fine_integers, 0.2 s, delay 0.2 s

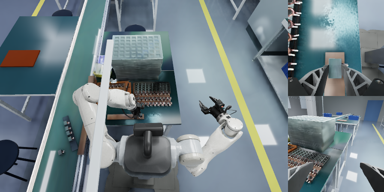R 352 -412 284, 90 35 -27, 37 -93 3, 82. L 356 37 64, -1 -35 -94, -100 1 0, 21. Camera -142 31 1204, 50 -3 -86, -2 -100 2
35232,-41175,28404,-23085,-4656,-17582,8240,35642,3732,6424,20217,-20331,3558,2091

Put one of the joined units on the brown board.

35232,-41174,28404,-23085,-4657,-17582,8240,35695,3701,5147,20231,-20358,3578,0
